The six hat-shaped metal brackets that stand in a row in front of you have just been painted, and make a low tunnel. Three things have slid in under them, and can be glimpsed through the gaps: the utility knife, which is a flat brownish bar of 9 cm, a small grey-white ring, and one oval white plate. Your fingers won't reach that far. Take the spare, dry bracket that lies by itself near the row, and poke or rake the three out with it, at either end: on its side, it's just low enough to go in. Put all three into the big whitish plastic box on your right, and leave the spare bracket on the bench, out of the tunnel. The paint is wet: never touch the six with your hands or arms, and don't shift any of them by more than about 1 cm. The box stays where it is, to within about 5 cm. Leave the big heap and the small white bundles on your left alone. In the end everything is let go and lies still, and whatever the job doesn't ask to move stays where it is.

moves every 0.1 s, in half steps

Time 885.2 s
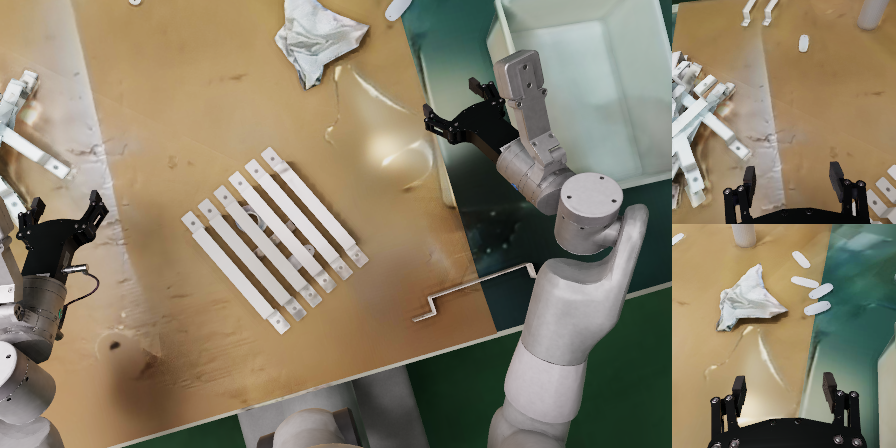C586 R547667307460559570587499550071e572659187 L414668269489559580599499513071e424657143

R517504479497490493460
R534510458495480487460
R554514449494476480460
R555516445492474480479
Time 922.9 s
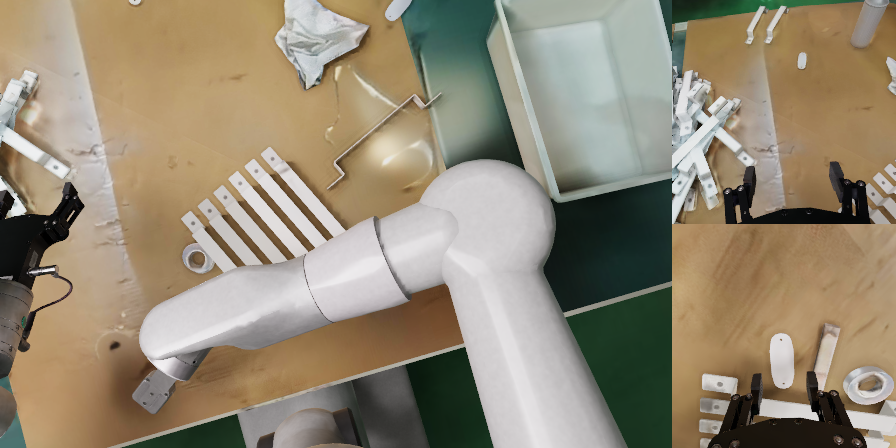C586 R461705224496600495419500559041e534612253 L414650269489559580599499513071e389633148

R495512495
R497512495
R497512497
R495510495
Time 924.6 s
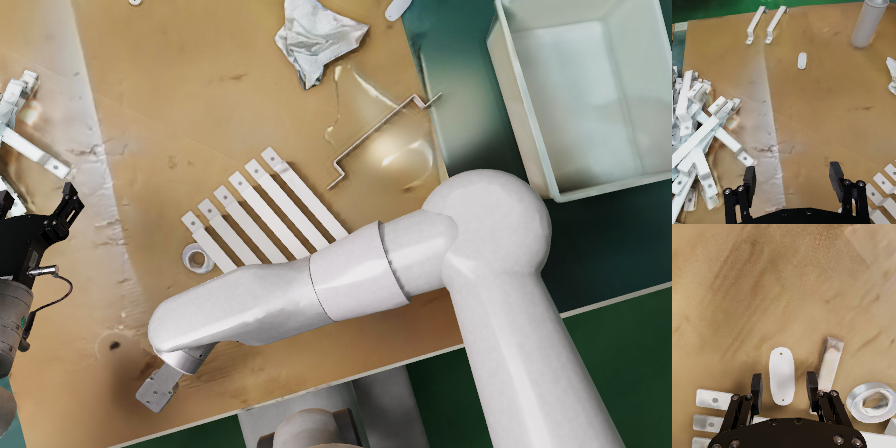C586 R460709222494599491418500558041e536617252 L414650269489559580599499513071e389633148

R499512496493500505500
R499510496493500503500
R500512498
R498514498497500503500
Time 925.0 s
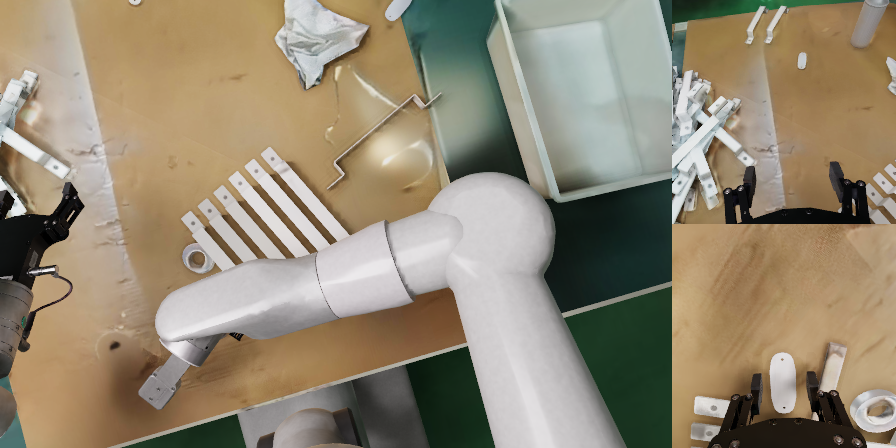C586 R460711222492599488418500558041e537618252 L414650269489559580599499513071e389633148

R498512498
R502512498
R500514498
R500512498e504518493
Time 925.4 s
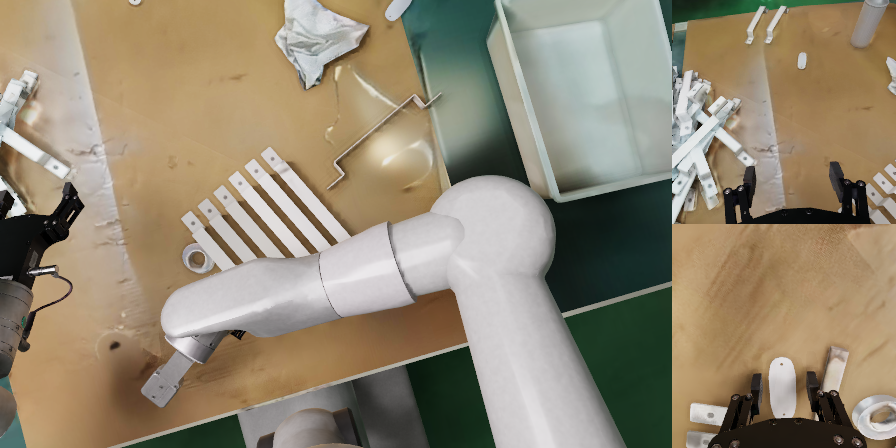C586 R460713222491599488418499558041e538620251 L414650269489559580599499513071e389633148

R500512498e504518493
R499510496
R500512498
R500510498
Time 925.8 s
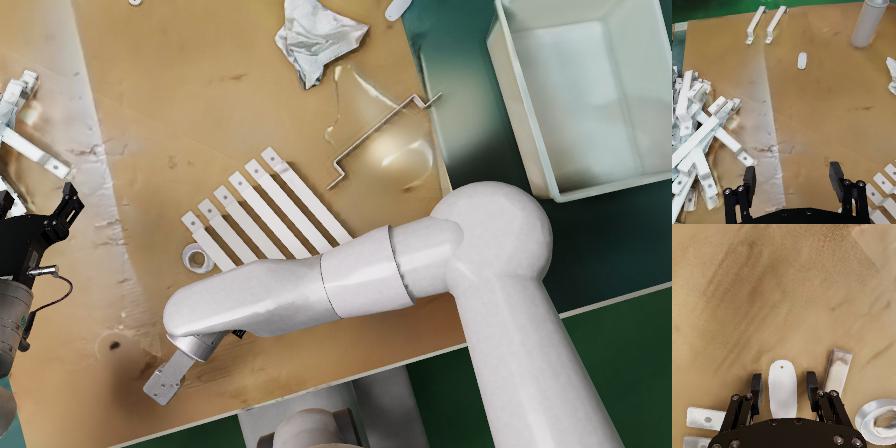C586 R460715222491599488418500558041e538622250 L414650269489559580599499513071e389633148

R500510498
R500512498
R500512498
R499512496
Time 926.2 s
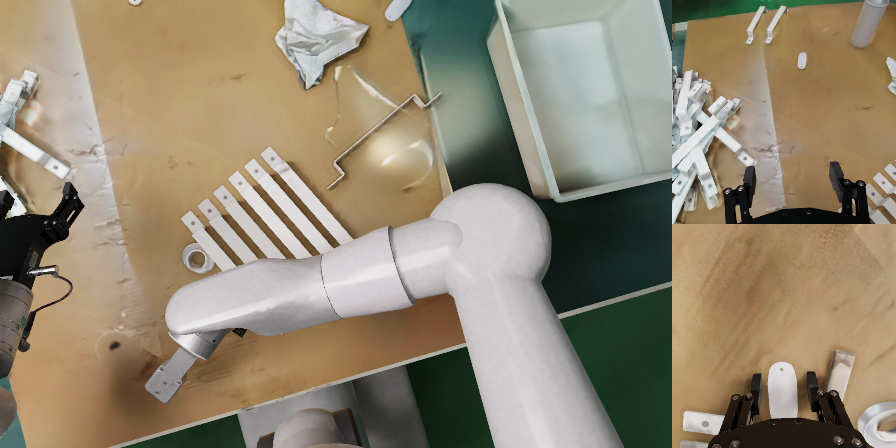C586 R460716222491599488419500558041e538623250 L414650269489559580599499513071e389633148

R499512496
R499512496
R500500500
hold
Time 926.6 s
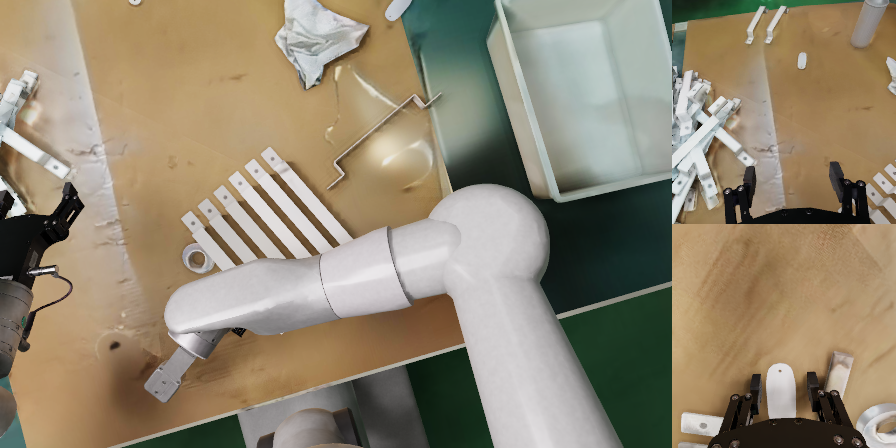C586 R459716222491599488419500558042e538623250 L414650269489559580599499513071e389633148

hold
hold
R500502500500500500486
R500504500500500500486
R500502500500500500462
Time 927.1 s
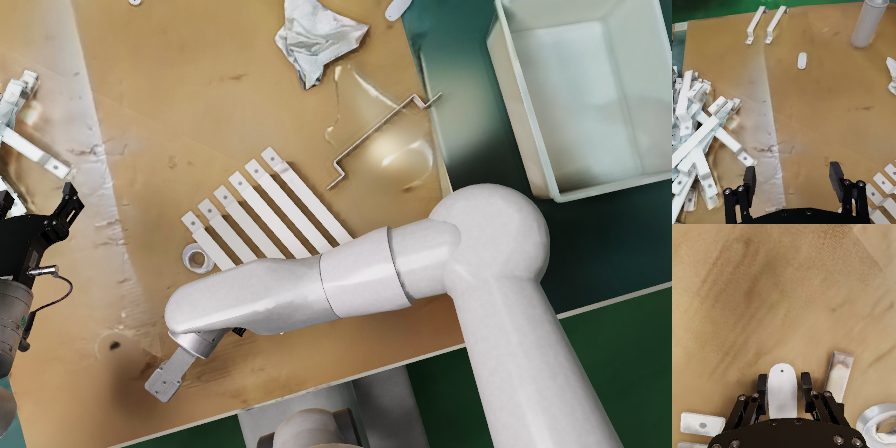C586 R459717222491599488418499558028e538623250 L414650269489559580599499513071e389633148

R500502500500500500469
R500502498500500500476
R500502498500500500476
R500502498500500500476
R487494487
R473488475
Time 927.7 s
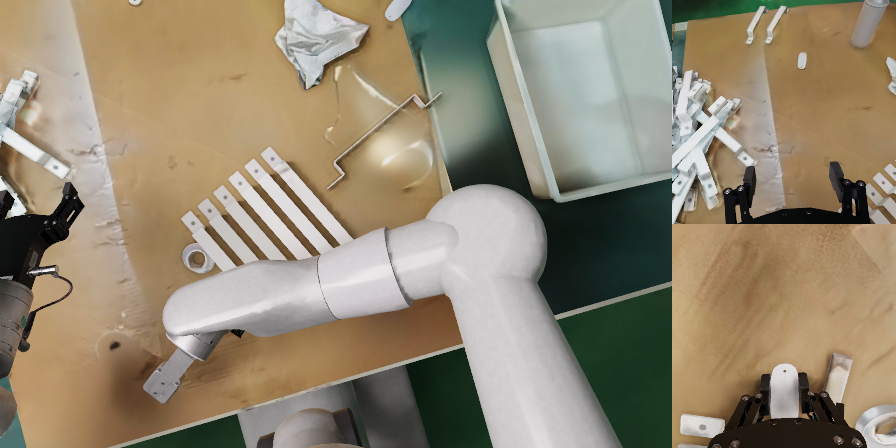C586 R458716221491599488419500558025e537623249 L414650269489559580599499513071e389633148

R476488478
R481458485
R486428489
R483442494e496486507
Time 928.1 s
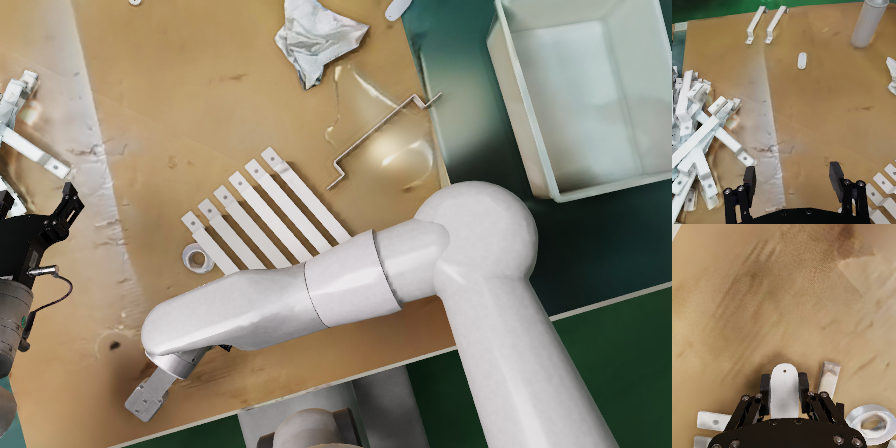C586 R455708218491599488418500558025e534621250 L414650269489559580599499513071e389633148

R489476502e500500500
R498496498
hold
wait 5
R514470509500502500490
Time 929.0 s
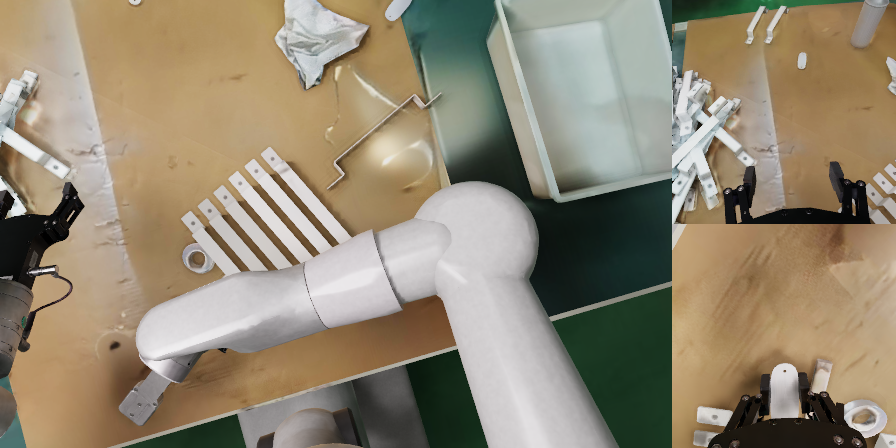C586 R455705218491599487419500558025e536620250 L414650269489559580599499513071e389633148

R531438517500504500490
R546446535502510502490
R556470541503516503490
R567484541503520503490
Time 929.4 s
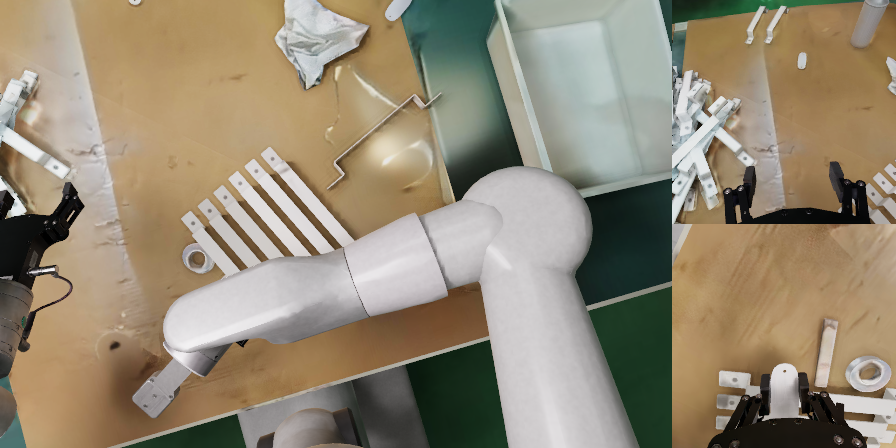C586 R465697223489599489423498564025e546616254 L414650269489559580599499513071e389633148

R541490528502512502490
R541494526500512500490
R553492528502516502490
R566492537502520502490
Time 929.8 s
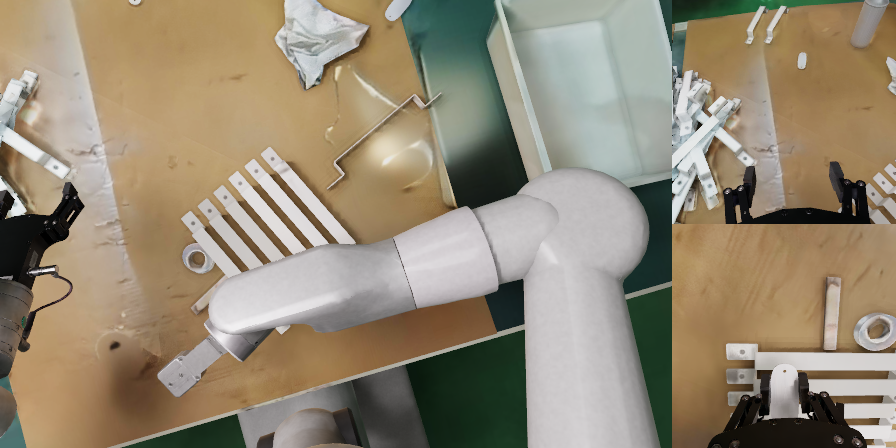C586 R475695229486599492431496572025e559615254 L414650269489559580599499513071e389633148

R544496524500512500490
R541494526502512500490
R553492530502516502490
R567492538502520502490
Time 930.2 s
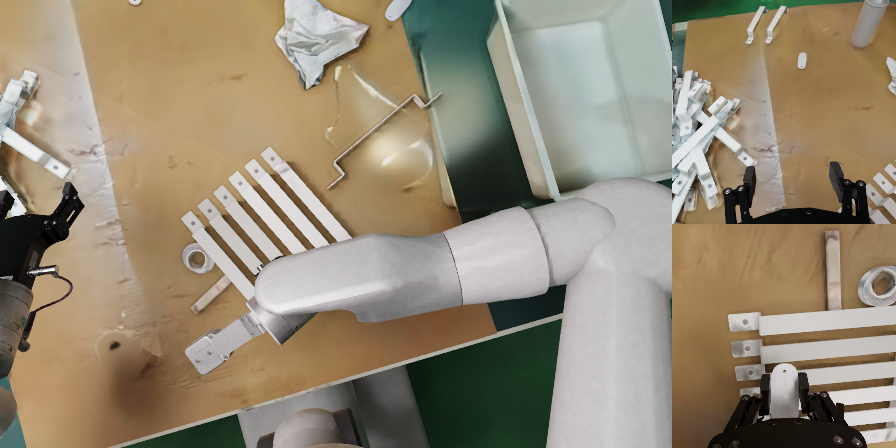C586 R485694235484599494438495578025e572614252 L414650269489559580599499513071e389633148

R544496524502514502490
R544494524502514502490
R553492528502516502490
R567492539502520502490
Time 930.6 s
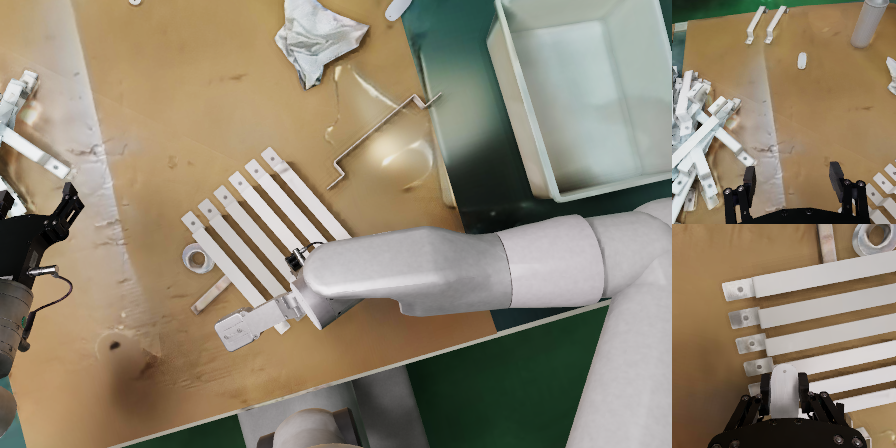C586 R495692240482598497447493585025e584612248 L414650269489559580599499513071e389633148

R544496524500512500490
R544496524502512500490
R551492528502516502490
R566490537502520502490
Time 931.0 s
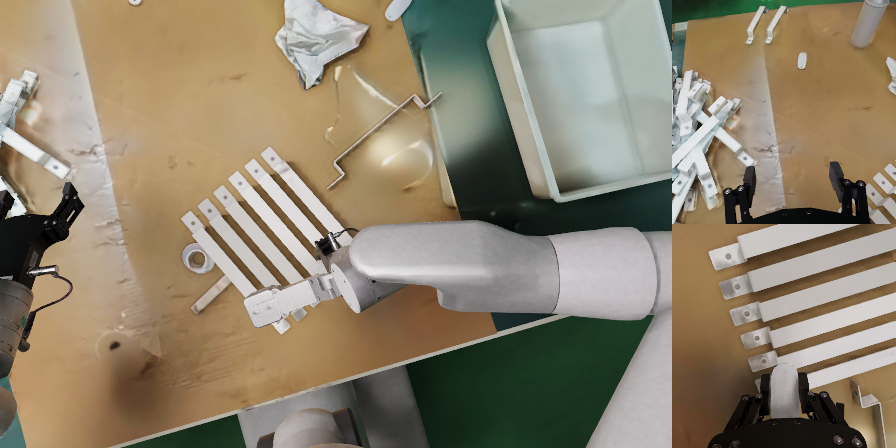C586 R505691246481598500457492590025e595609242 L414650269489559580599499513071e389633148

R544494524502512502490
R544496524502514502490
R553494528502516502490
R567492538502520500490
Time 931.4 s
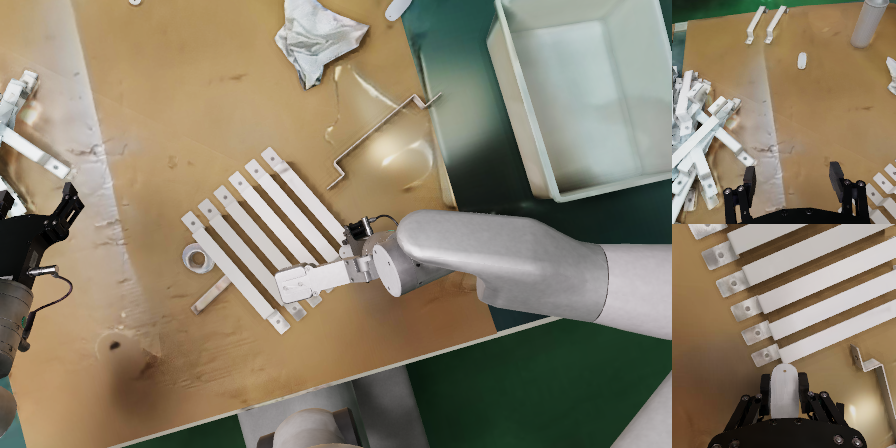C586 R513690251480598503465490593025e603606236 L414650269489559580599499513071e389633148

R544494524502514500490
R543494526502512502490
R553492528502514502490
R569492540502520500490
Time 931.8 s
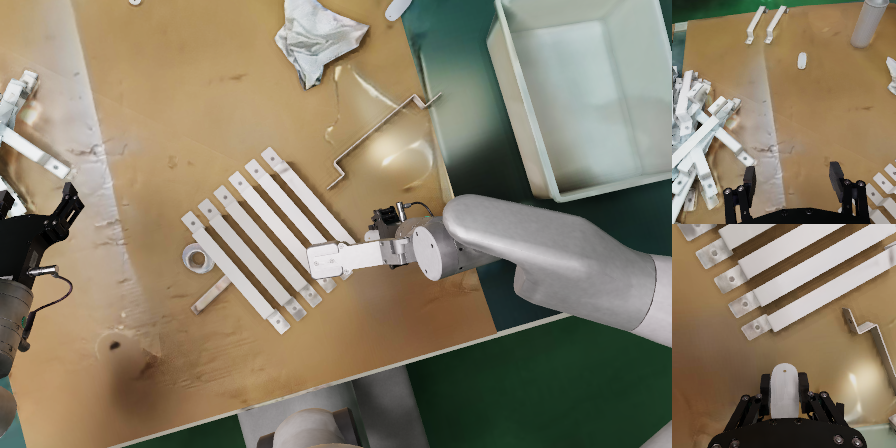C586 R525688257479598506476489596025e611602228 L414650269489559580599499513071e389633148

R543494526502514502490
R545494526502514502490
R555492531502516502490
R569492540504520501490
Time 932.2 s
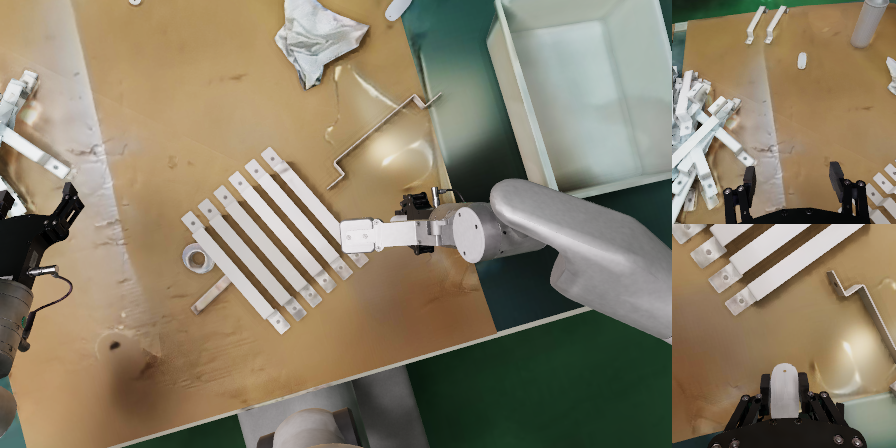C586 R535686263478597509487488598025e616597221 L414650269489559580599499513071e389633148

R545496526502514500490
R545496526502514500490
R552492532502516502490
R569490540502520502490
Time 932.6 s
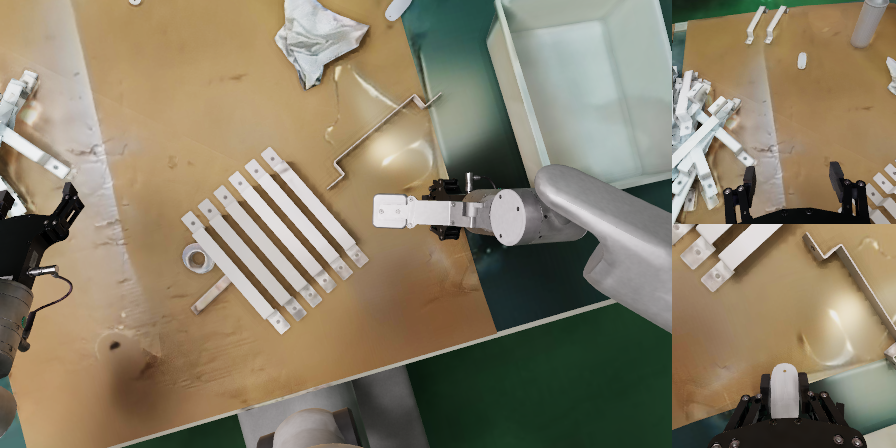C586 R545685268478597512498487599025e619594215 L414650269489559580599499513071e389633148

R545494526502514500490
R545494528504514501490
R552492532503516503490
R569490540504520501490
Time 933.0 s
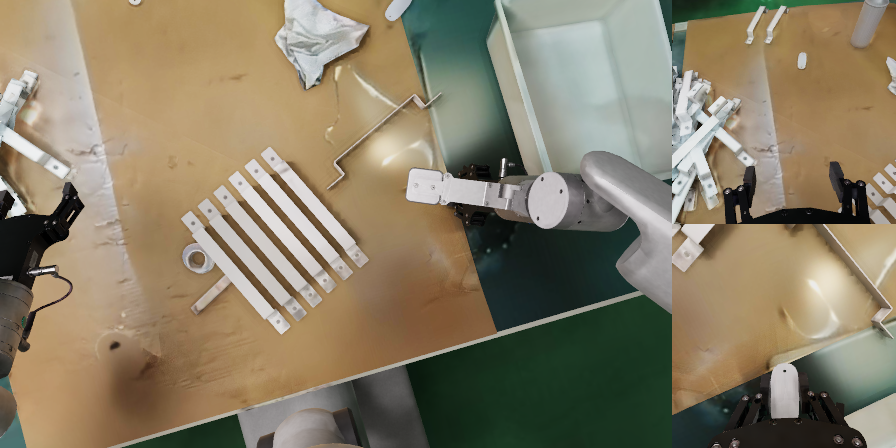C586 R555684274479596516509486599025e621591210 L414650269489559580599499513071e389633148

R545492526502512500490
R543492528502512502490
R552492534502516502490
R569492542504520501490
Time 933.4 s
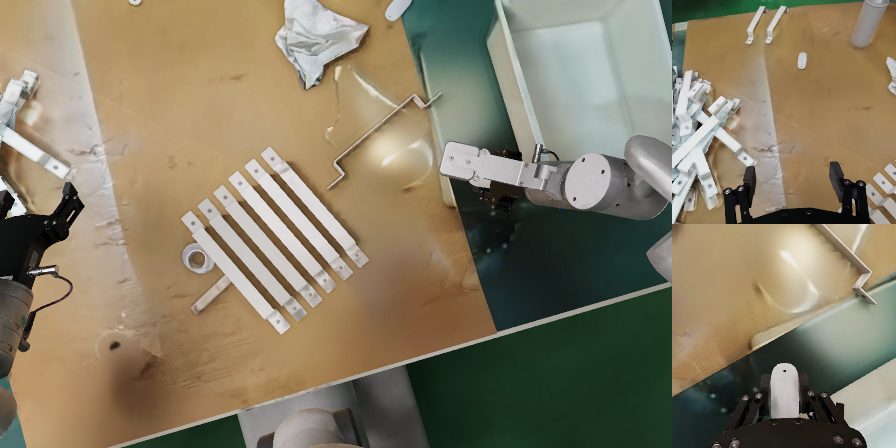C586 R565683280479596519519485597025e622589207 L414650269489559580599499513071e389633148

R543494528503512503490
R545494528502514502490
R554496533502518502490
R567494539504520501490
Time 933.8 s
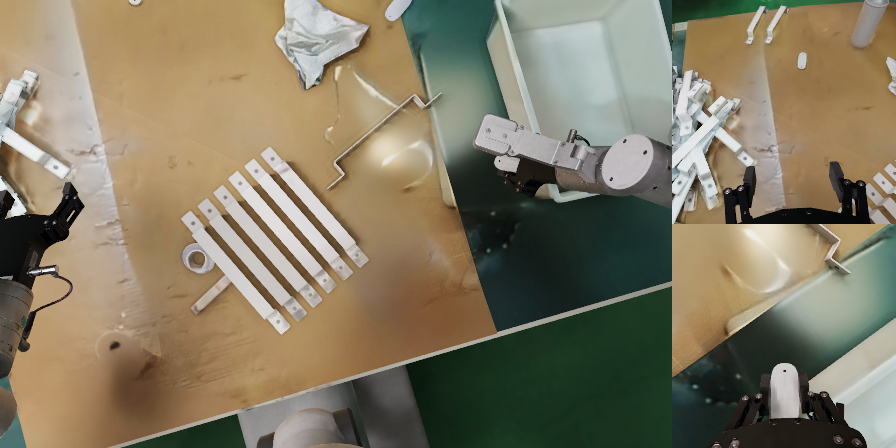C586 R574682285480596522528485595025e623588206 L414650269489559580599499513071e389633148

R543496526502512500490
R544498524502512502490
R552500532502516502490
R567500538503520503490
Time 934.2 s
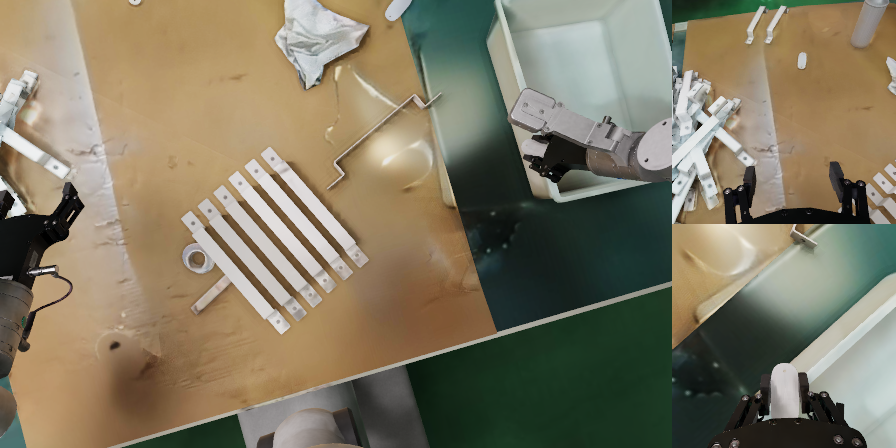C586 R584681291482595525538484591025e623587205 L414650269489559580599499513071e389633148

R539500525502512502490
R542500524502512500490
R552502532502514502490
R563502539503518503490
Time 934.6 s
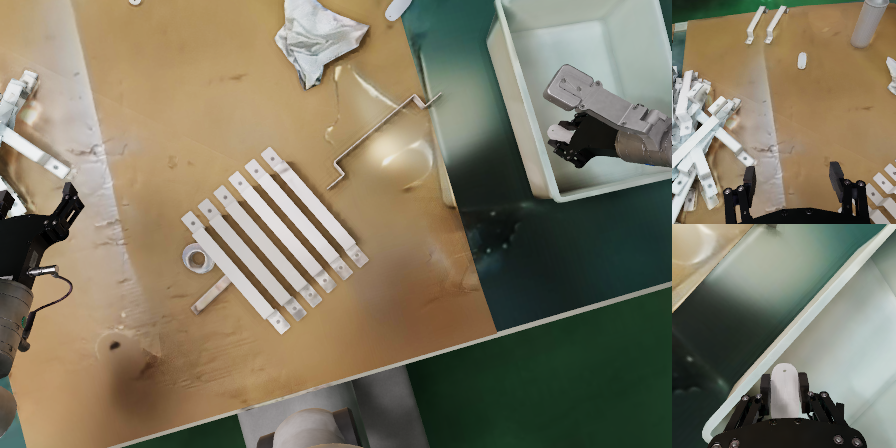C586 R595681296483594528548483586025e623588205 L414650269489559580599499513071e389633148

R538502525502512502490
R536516524502510500490
R543530530502512502490
R555538531500516502490
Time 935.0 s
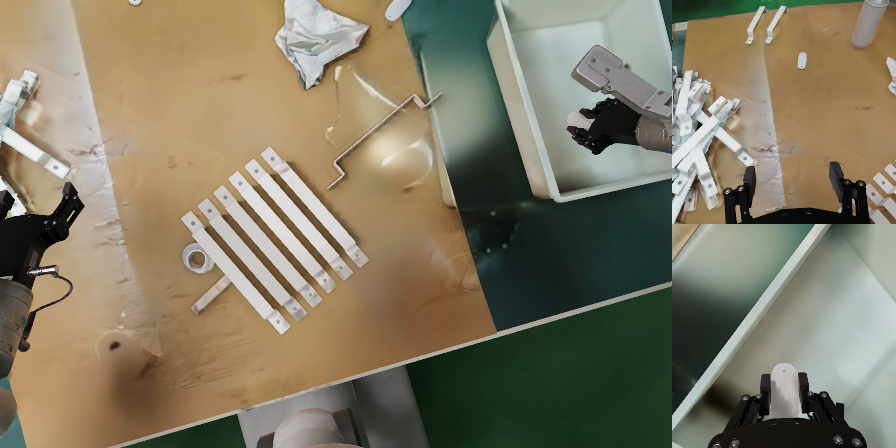C586 R606684303485594531557483580025e622590209 L414650269489559580599499513071e389633148

R533526518500510502490
R512542509
R507564506500502500490
R510580502498504500490
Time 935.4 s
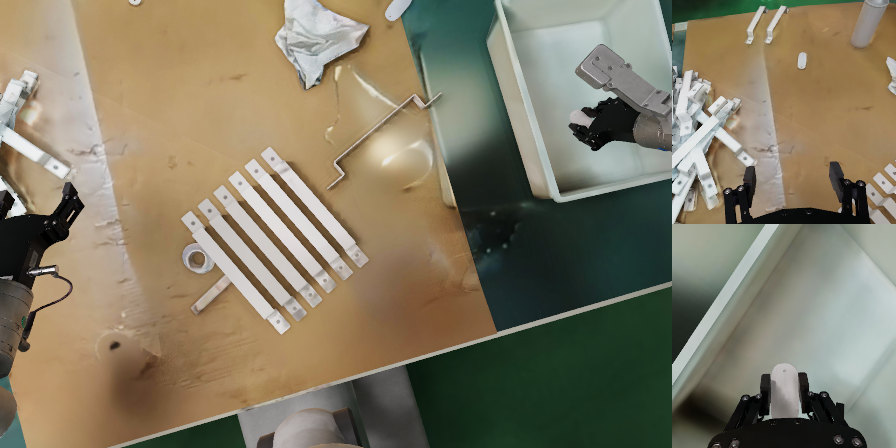C586 R610693306486593533561482577025e620593213 L414650269489559580599499513071e389633148

R504550501
R500552498e491530512
R498564502e488540516
R497582487
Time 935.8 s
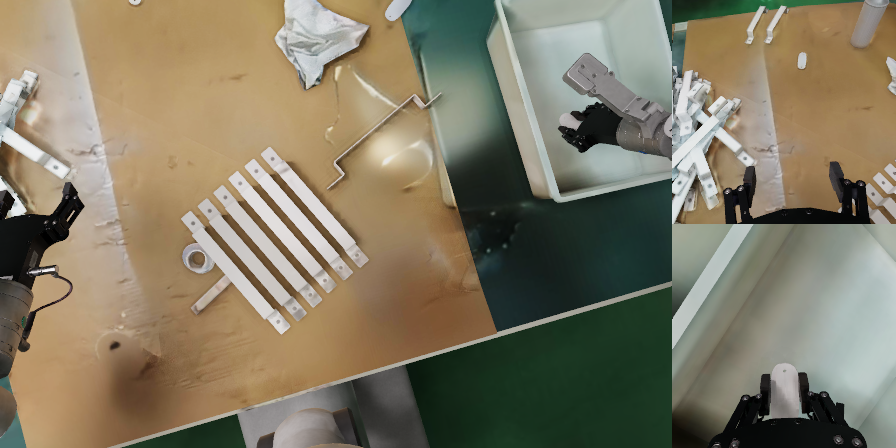C586 R611704306486593533561482577025e618598217 L414650269489559580599499513071e389633148

R497564487
R497542497
R498524498500500500514
R496510499500500500513
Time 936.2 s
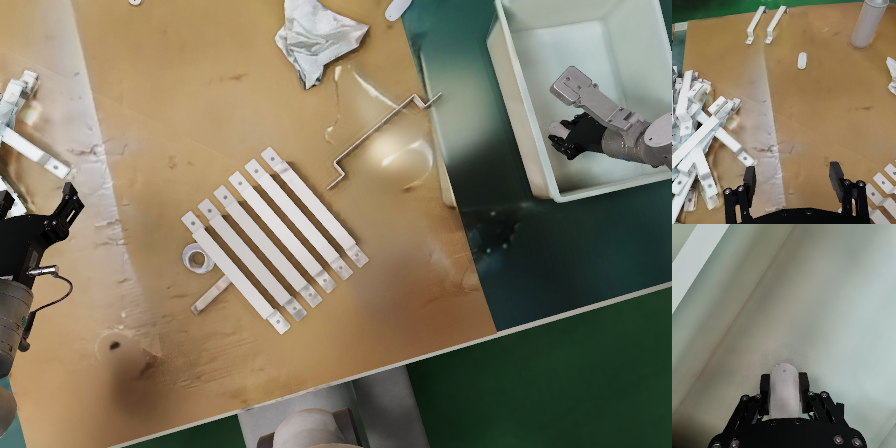C586 R611711306486594532561483577030e616602219 L414650269489559580599499513071e389633148

R498504502500500500511
R496504499
R496502499
hold
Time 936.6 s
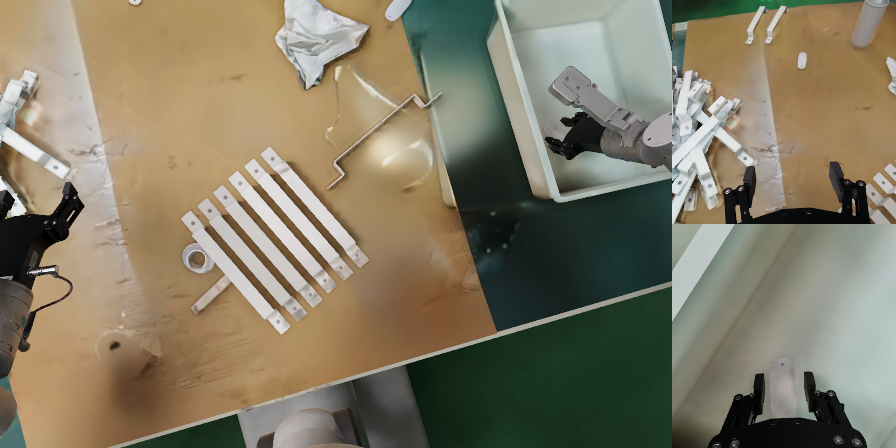C586 R610711306486594532561483577036e616602219 L414650269489559580599499513071e389633148

hold
R500484500
R500464500
R503442505
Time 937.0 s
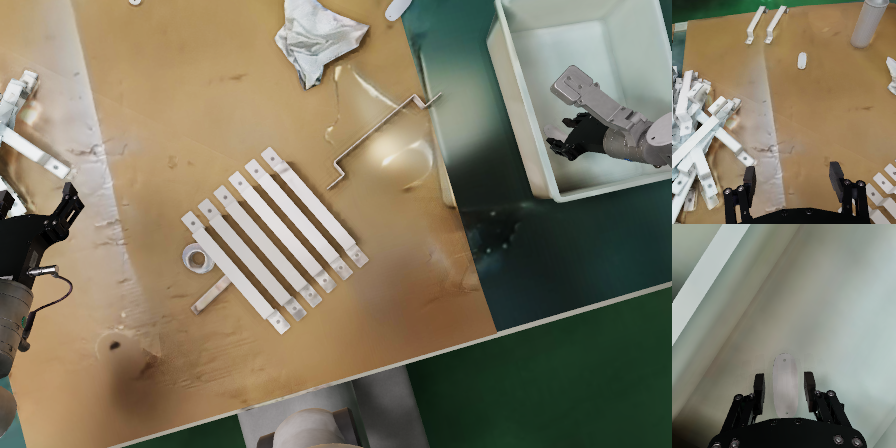C586 R610708305486594531561483577036e617600218 L414650269489559580599499513071e389633148

R503430507
R503452507
R503478507
R500496502
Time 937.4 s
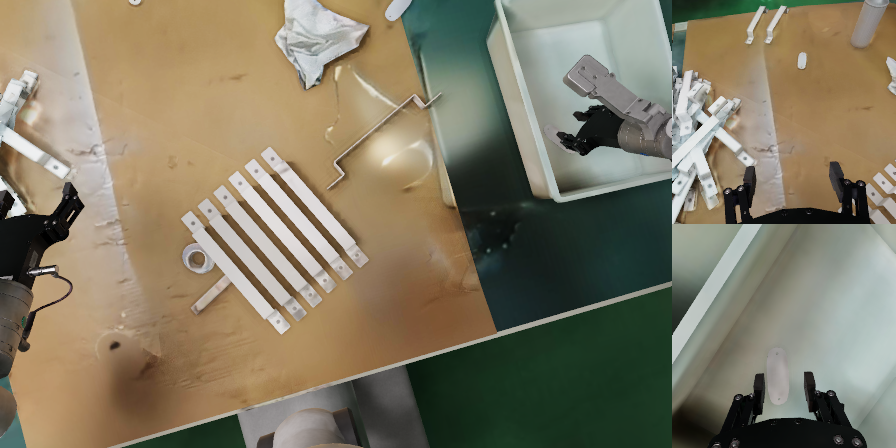C586 R610701305486594532561483577036e619597215 L414650269489559580599499513071e389633148

R500496502
R500496502
R500496502
R500496502
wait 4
R500462500
R502426500
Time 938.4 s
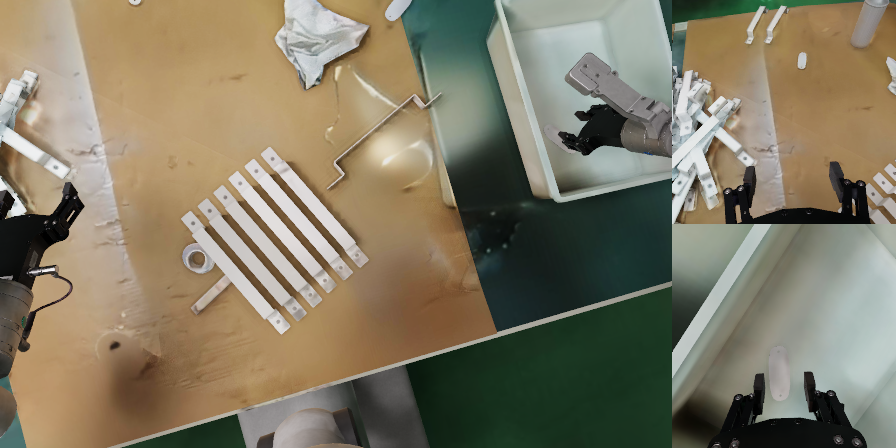C586 R610696305486594531561483577036e620595214 L414650269489559580599499513071e389633148

R486400497502494500500
R466398488500490500500
R447432480500486498500
R438466476500484498500
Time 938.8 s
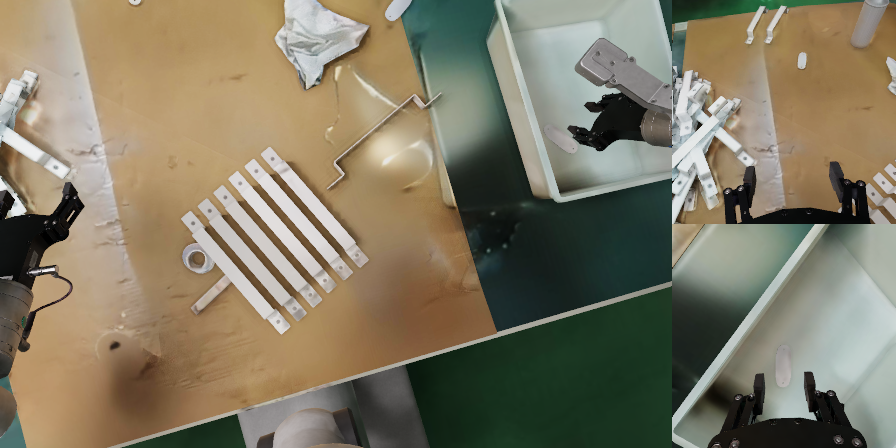C586 R602680302485594530555483582036e622589208 L414650269489559580599499513071e389633148

R432486466498484500500
R455490480500490500500
R457496480498488498500
R444500473498486498500
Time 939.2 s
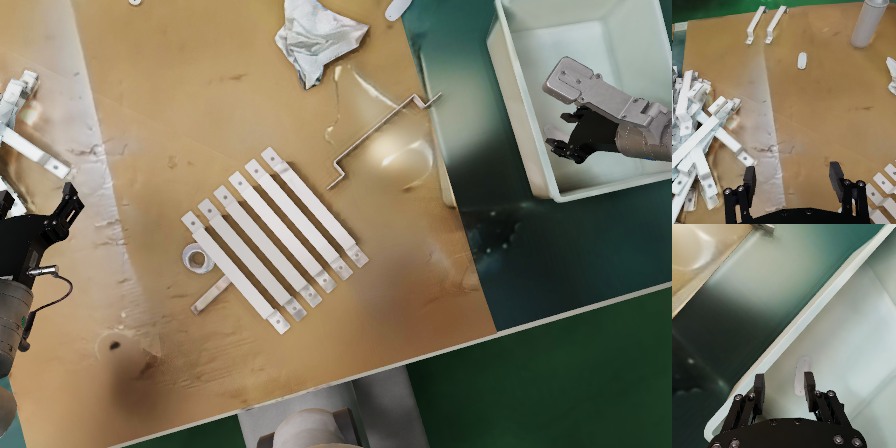C586 R592679297483595528547483587036e622587206 L414650269489559580599499513071e389633148

R429500468498482500500
R454502477498488500500
R454502477498488500500
R443504473498486498500
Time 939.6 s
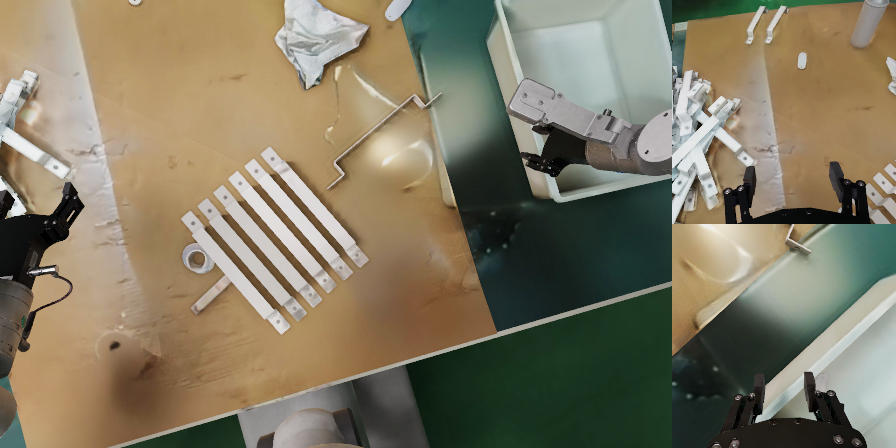C586 R583679292482595525540484590037e622587206 L414650269489559580599499513071e389633148

R429504470498482498500
R448504478498486500500
R448504478498488502500
R441506472496486499500
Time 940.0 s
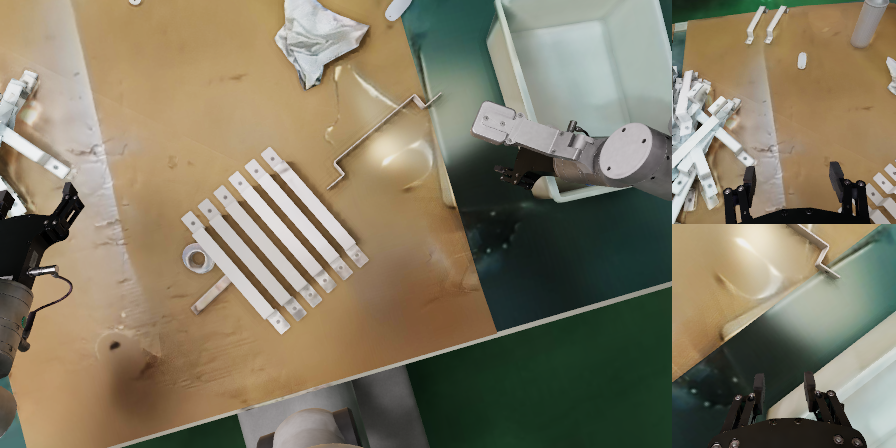C586 R571679287481596522530484594037e622588208 L414650269489559580599499513071e389633148

R427508467496482499500
R448504478498486500500
R448506478498486500500
R438508474498486500500
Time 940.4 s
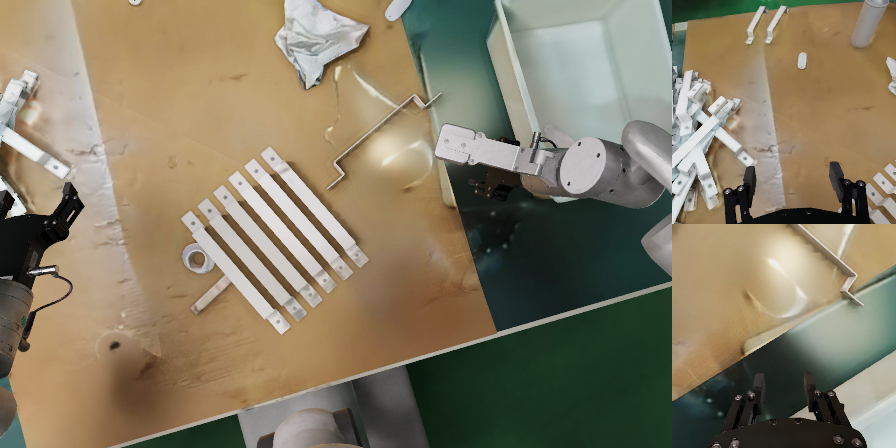C586 R562680283481596519521485597037e621590210 L414650269489559580599499513071e389633148

R423508467498482500500
R448506476498486500500
R446508476498486500500
R441512472498486500500
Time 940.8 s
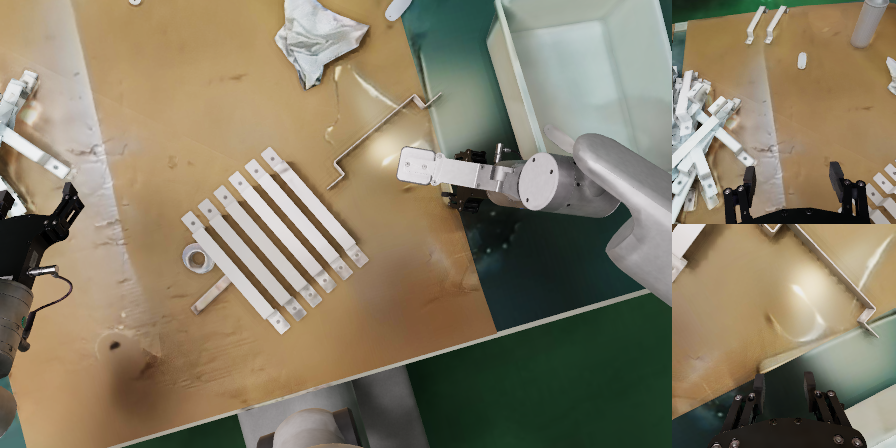C586 R549682277480597516510486598037e619595215 L414650269489559580599499513071e389633148

R424512463496482501500
R450510475496488499500e487534520
R446508474496486499500e483538521
R438518464494484499500
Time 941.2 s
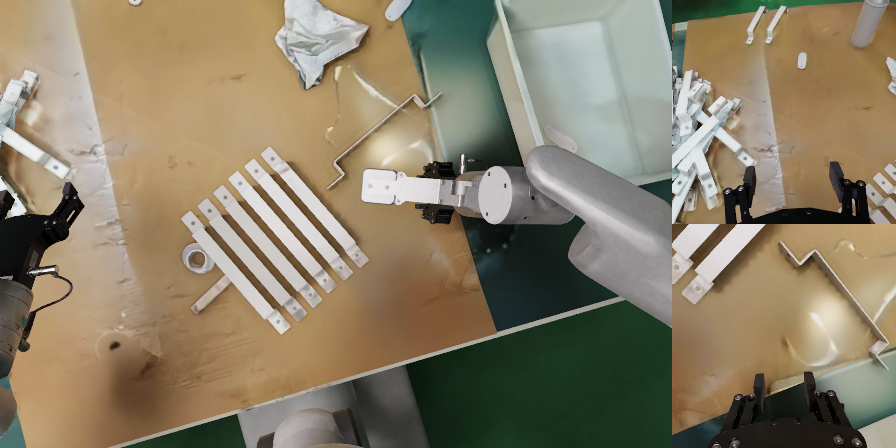C586 R540683274480597514502487599037e617600219 L414650269489559580599499513071e389633148

R425516459496482499500
R447510472498488500500
R447508472498486502500
R439510470496484499500
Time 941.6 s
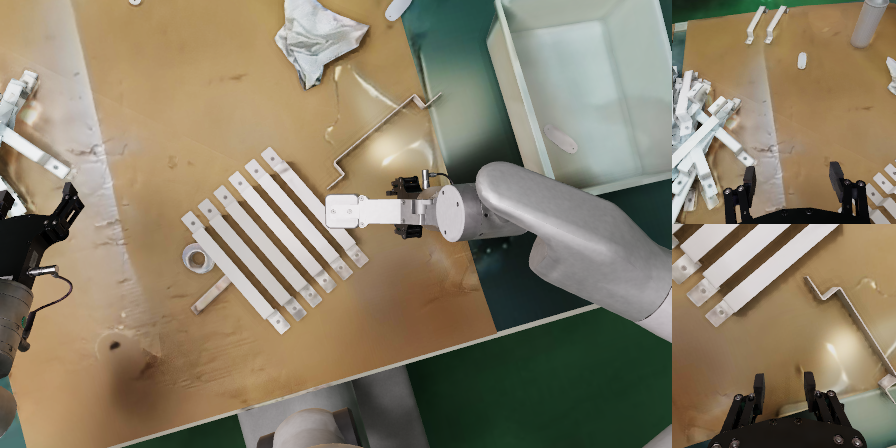C586 R528685267480597510491488599037e611606226 L414650269489559580599499513071e389633148

R426512463496482499500
R446506476498488500500
R448506474496486499500
R439510470496484499500
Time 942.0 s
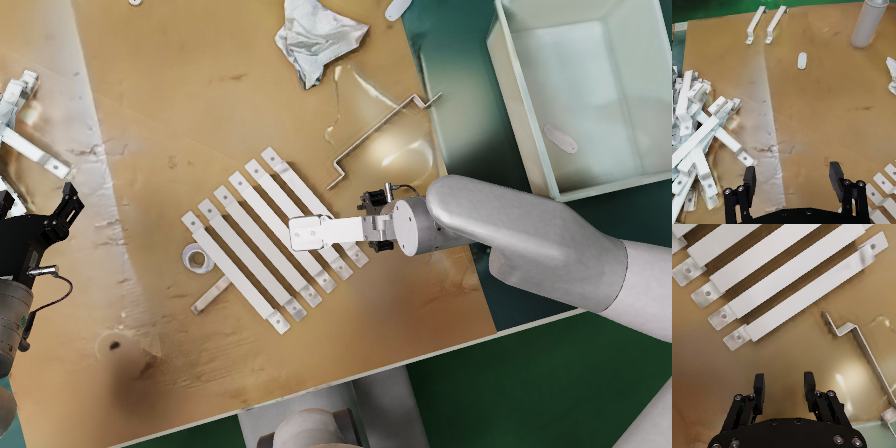C586 R517687262480598506481490598037e605611232 L414650269489559580599499513071e389633148

R426512465498482500500
R448508474498488500500
R448506474496486499500
R443510473497484497500
